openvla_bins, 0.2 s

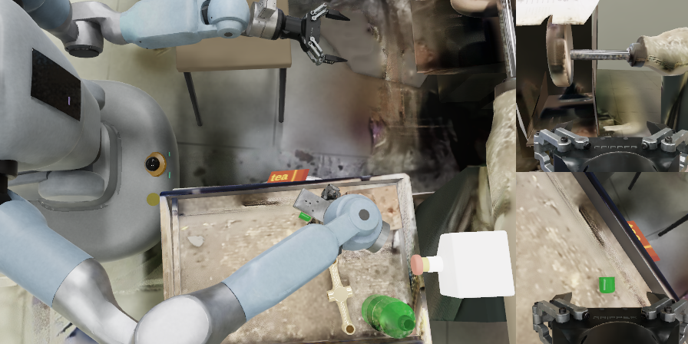R 121 99 1117, -12 4 99, 48 -87 10, 104. L 217 -314 1161, 96 13 24, -9 98 -19, 104. Camera 1656, 0 -18 -98

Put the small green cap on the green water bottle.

127 129 135 128 128 125 156 128 128 128 128 128 128 255
